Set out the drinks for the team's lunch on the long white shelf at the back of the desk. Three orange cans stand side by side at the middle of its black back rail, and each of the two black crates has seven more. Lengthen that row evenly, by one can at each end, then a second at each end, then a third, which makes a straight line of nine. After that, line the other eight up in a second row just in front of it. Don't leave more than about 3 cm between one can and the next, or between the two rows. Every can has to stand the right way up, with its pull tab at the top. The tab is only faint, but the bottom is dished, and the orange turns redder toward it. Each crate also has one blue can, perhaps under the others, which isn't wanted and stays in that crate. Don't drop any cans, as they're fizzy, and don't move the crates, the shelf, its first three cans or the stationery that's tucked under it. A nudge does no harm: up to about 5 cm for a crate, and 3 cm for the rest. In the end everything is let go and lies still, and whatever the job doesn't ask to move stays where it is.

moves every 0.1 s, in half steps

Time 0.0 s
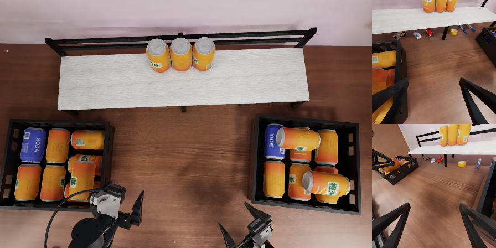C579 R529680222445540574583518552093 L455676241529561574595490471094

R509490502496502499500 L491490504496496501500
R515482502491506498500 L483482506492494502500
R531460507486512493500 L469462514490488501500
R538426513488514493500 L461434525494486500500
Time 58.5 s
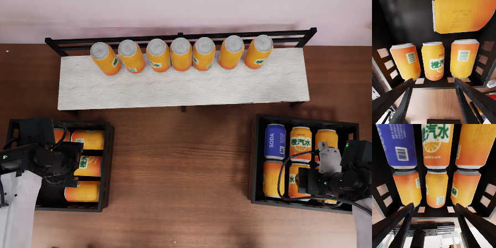C579 R589686242501600500599499488078 L416684255501600500510499600075

R511524493 L495526497497494497500
R508524492 L494526500499494496500
R508522492 L494526500499494496500
R508520492 L495522497497494497500
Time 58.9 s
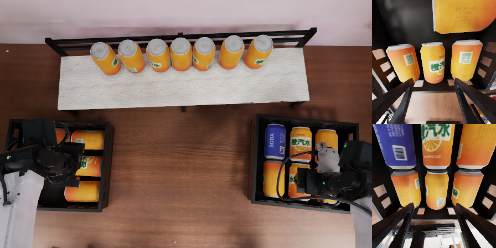C579 R589687242501600500599499488078 L416686255501600501509499600075

R511516493 L495516497497494497500
R511514493 L496512499497494497500
R511514493 L496512499497494497500
R511514493 L496510499499494496500
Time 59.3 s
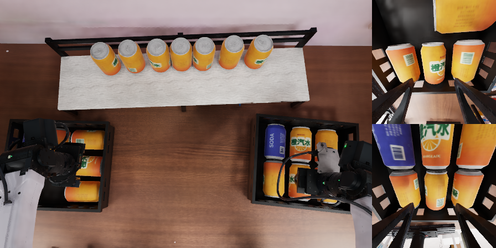C579 R589688241501600500599499487078 L416687255501600500509500600075

R507512494 L496510499499494498500
R503506497 L496508499
L498506499
hold
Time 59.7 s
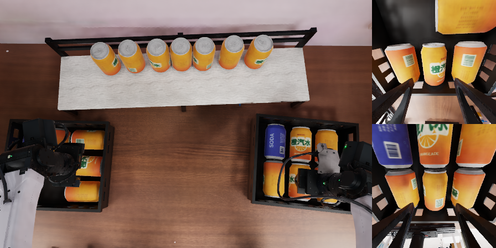C579 R590689241501600499599499487078 L416688255502600500507500600075

hold
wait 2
R499510498 L500510500
R499522498 L501520498
R498538494 L501536496
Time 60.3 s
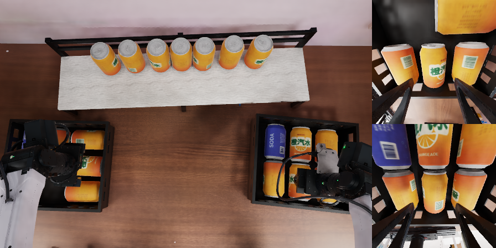C579 R590692241501600500599499486078 L416690255502600501506499600075

R498550494 L503550495498500499500
R498558494 L501558496
R497562495 L503562495
R497554497 L501554498
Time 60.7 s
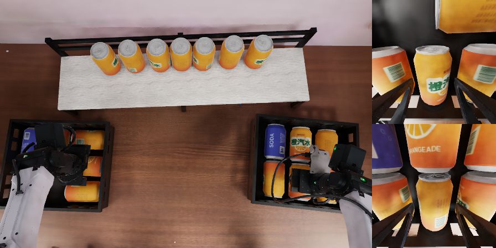C579 R590702241501600500599499486078 L416701255502600501506499600075

R497544495 L501544498499500498500
R498526499 L501526498
R498514499 L499512498
R500504500
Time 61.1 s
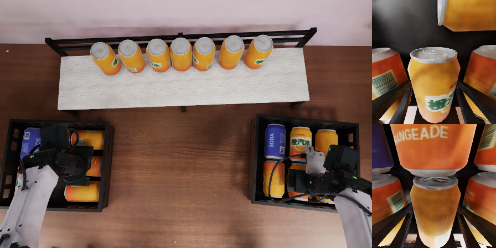C579 R590707241501600499599499486078 L416705254503600500506499600075

hold
hold
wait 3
R500500500502500499460 L501500502501500502460
R500500500502500499460 L501500502501500502460
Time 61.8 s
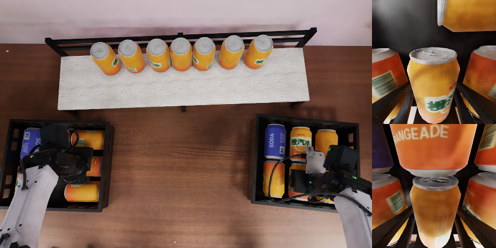C579 R590707241501600499599499486065 L416705254503600501505499600066

R500500500502500499460 L500500500501500502460
R500500500502500499460 L502500501500502500460
R500500500500500500460 L502500501500502500460
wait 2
R501482504504500499490 L500480506502500501490
R502462508 L497462511
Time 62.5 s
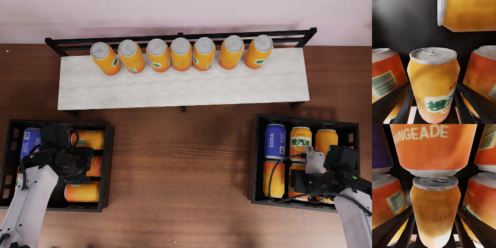C579 R590707240501600499599499486065 L416705254503600500505500600066

R502436508506500498490 L491436515507500502490
R505410513510500497490 L485408522511500503490
R511392528517500494490 L480396534516500504490
R514384531519500493490 L478388537517500504490
